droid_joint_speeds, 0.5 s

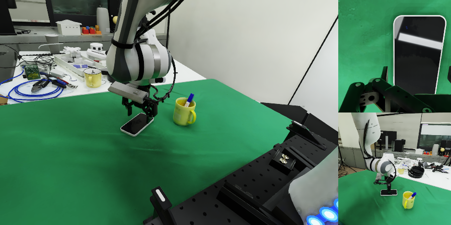R joints 18 56 -8 -107 20 161 54, 586 75 30, 1 -1 -100, 87 49 0, 88. Camera 43 355 459, 66 -53 -53, -55 -83 13

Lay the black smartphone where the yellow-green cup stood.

[0.00, 0.06, 0.01, 0.04, 0.01, 0.03, -0.01, 0.00]
